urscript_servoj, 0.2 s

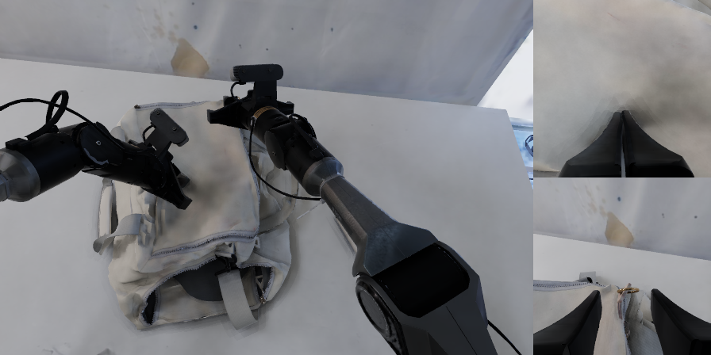R joints 36 137 -116 4 9 11, 554 95 165, 74 53 -42, 48 -85 -21, 45. L joints -12 97 -62 -27 35 47, 383 176 118, 38 -29 -88, -62 -79 -1, 0. Camera 83 -32 640, 53 8 -84, 15 -99 0
servoj([0.6316, 2.3897, -2.0251, 0.0724, 0.1536, 0.1895]) # right
rq_move(139) # right
servoj([-0.2077, 1.6938, -1.0832, -0.4708, 0.6126, 0.8169]) # left
rq_move(255) # left

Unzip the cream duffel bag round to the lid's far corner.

servoj([0.6328, 2.5619, -2.3066, 0.0395, 0.2888, 0.2236]) # right
rq_move(141) # right
servoj([-0.2115, 1.7137, -1.0622, -0.4917, 0.5899, 0.8351]) # left
